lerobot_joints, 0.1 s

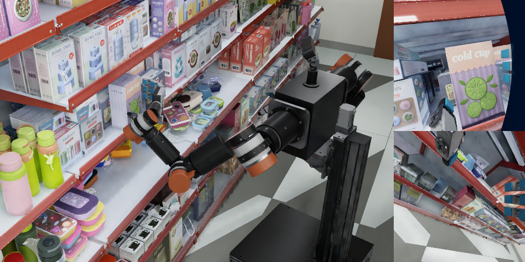R joints 115 -87 20 36 -64 -105 -14, 566 -491 -278, 69 14 -71, -15 99 5, 141, tips -102 -34 150, -164 -200 127, -135 -219 125, -105 -237 123. L joints -135 -57 -108 87 -90 -94 -45, 682 464 127, 89 46 2, 43 -84 33, 145, tips -104 35 147, -157 205 127, -127 222 126, -95 234 127. Torso joints 490. Base. Head 30 30. Camera -807 1922 1256, 52 -67 -52, -79 -61 0
{"right_j1.pos": 114.6, "right_j2.pos": -86.6, "right_j3.pos": 20.5, "right_j4.pos": 36.1, "right_j5.pos": -64.1, "right_j6.pos": -105.1, "right_j7.pos": -14.0, "right_grip.pos": 100, "right_thumb_x.pos": -101.6, "right_thumb_y.pos": -33.7, "right_thumb_z.pos": 149.5, "right_index_x.pos": -163.7, "right_index_y.pos": -200.3, "right_index_z.pos": 126.9, "right_middle_x.pos": -134.7, "right_middle_y.pos": -218.9, "right_middle_z.pos": 124.9, "right_ring_x.pos": -105.2, "right_ring_y.pos": -236.7, "right_ring_z.pos": 122.7, "left_j1.pos": -135.4, "left_j2.pos": -57.4, "left_j3.pos": -107.9, "left_j4.pos": 86.7, "left_j5.pos": -89.9, "left_j6.pos": -93.7, "left_j7.pos": -45.1, "left_grip.pos": 100, "left_thumb_x.pos": -104.3, "left_thumb_y.pos": 35.5, "left_thumb_z.pos": 147.1, "left_index_x.pos": -157.1, "left_index_y.pos": 205.0, "left_index_z.pos": 126.8, "left_middle_x.pos": -126.9, "left_middle_y.pos": 221.7, "left_middle_z.pos": 126.1, "left_ring_x.pos": -94.5, "left_ring_y.pos": 234.3, "left_ring_z.pos": 126.8, "t1.pos": 490.0, "forward.pos": 0.0, "left.pos": 0.0, "turn_left.pos": 0.0, "pan.pos": 29.9, "tilt.pos": 30.0}

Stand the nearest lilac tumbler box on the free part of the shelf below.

{"right_j1.pos": 114.6, "right_j2.pos": -86.6, "right_j3.pos": 20.5, "right_j4.pos": 36.1, "right_j5.pos": -64.1, "right_j6.pos": -105.1, "right_j7.pos": -14.0, "right_grip.pos": 100, "right_thumb_x.pos": -101.6, "right_thumb_y.pos": -33.7, "right_thumb_z.pos": 149.5, "right_index_x.pos": -163.8, "right_index_y.pos": -200.4, "right_index_z.pos": 126.8, "right_middle_x.pos": -134.7, "right_middle_y.pos": -218.9, "right_middle_z.pos": 124.8, "right_ring_x.pos": -105.2, "right_ring_y.pos": -236.7, "right_ring_z.pos": 122.7, "left_j1.pos": -136.9, "left_j2.pos": -57.8, "left_j3.pos": -106.8, "left_j4.pos": 82.9, "left_j5.pos": -89.0, "left_j6.pos": -93.3, "left_j7.pos": -42.4, "left_grip.pos": 100, "left_thumb_x.pos": -104.4, "left_thumb_y.pos": 35.5, "left_thumb_z.pos": 147.1, "left_index_x.pos": -157.0, "left_index_y.pos": 204.8, "left_index_z.pos": 126.9, "left_middle_x.pos": -126.8, "left_middle_y.pos": 221.5, "left_middle_z.pos": 126.2, "left_ring_x.pos": -94.6, "left_ring_y.pos": 234.5, "left_ring_z.pos": 126.7, "t1.pos": 490.0, "forward.pos": -0.1, "left.pos": 0.0, "turn_left.pos": 0.0, "pan.pos": 29.9, "tilt.pos": 30.0}
